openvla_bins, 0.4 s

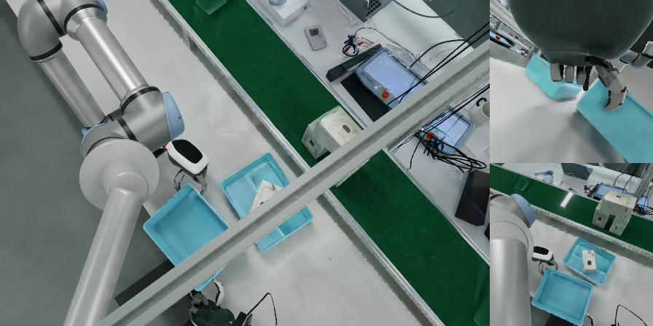R -148 436 1336, -21 -96 18, -98 22 0, 65, tips 33 72 198, 39 153 204, 32 113 125, 3 132 142, -23 143 118. L -200 103 1426, -3 98 17, 100 2 8, 67, tips -24 74 200, -29 155 206, -19 114 124, -3 124 104, 16 127 84. Camera 1516, 0 -27 -96

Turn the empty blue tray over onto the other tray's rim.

130 125 124 132 136 128 112 128 128 128 128 128 128 128 128 128 128 128 128 128 128 128 131 125 120 133 137 126 110 128 128 128 128 128 128 128 128 128 128 128 128 128 128 128
